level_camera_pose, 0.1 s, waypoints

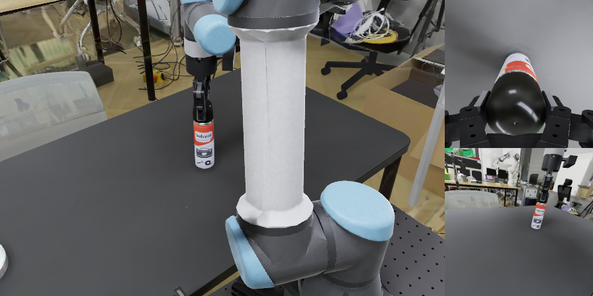R -50 601 999, 0 100 0, -8 0 -100, 47. Camera 776, 0 59 81, 100 0 0
R488650500500600500492500400047

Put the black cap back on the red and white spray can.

R488652500501600500491500400008
